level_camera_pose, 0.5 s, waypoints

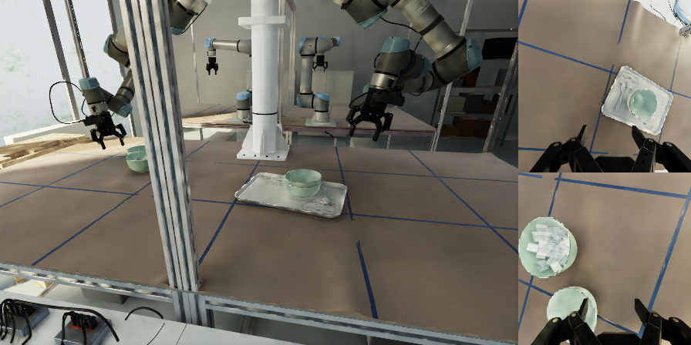R -706 372 1261, 17 99 0, -98 17 -10, 88. L 362 245 924, -22 97 -2, -97 -22 -6, 88. Camera 458, 0 37 93, 100 0 0
R323593565517599500402517490088 L591561481478597498403478494088

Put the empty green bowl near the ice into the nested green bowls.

R331593578522597503404522485088
